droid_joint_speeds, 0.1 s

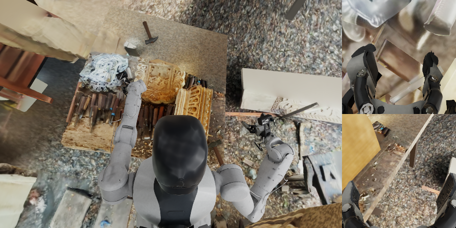R joints -111 -62 147 -117 -17 -43 55, 352 -453 198, 89 36 -28, 36 -93 -4, 120. L joints 29 -89 -75 -37 80 43 -55, 661 306 14, 47 41 -79, 57 -82 -8, 68. Camera -21 9 1240, 36 0 -93, -2 -100 0

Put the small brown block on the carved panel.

[0.00, 0.00, 0.00, 0.00, 0.00, 0.00, 0.00, 0.00, 0.09, 0.00, -0.01, -0.17, 0.09, 0.01, -0.10, 0.44]
